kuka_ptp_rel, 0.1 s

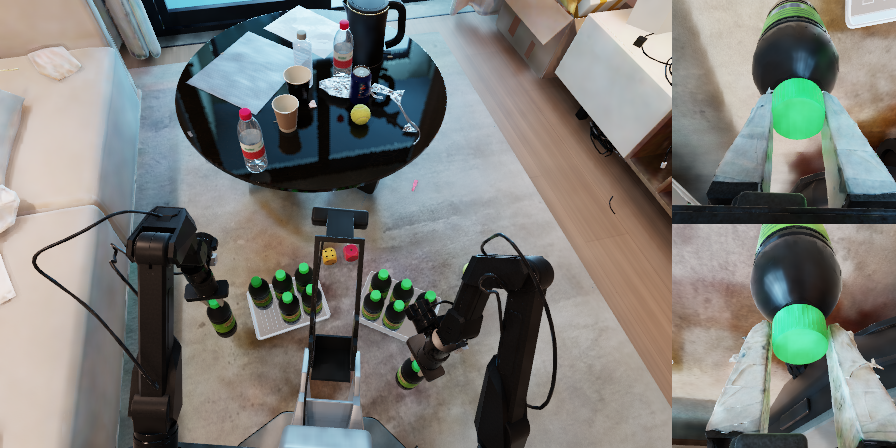R joints 36 87 -13 -29 -22 86, 149 -221 260, -6 8 -99, -89 -46 2, 30. L joints 4 87 -52 8 -4 -7, 283 341 259, -11 -1 -99, 18 -98 -1, 30. Camera -80 -4 1309, 53 2 -85, 6 -100 2

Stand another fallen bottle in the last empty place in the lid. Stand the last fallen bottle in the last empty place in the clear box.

R: PTP_REL {A1 0.06, A2 -0.05, A3 -0.03, A4 0.07, A5 -0.03, A6 0.02}
R: GRIP(25.2)
L: PTP_REL {A1 -0.01, A2 -0.02, A3 0.06, A4 -0.01, A5 0.03, A6 -0.01}
L: GRIP(25.7)
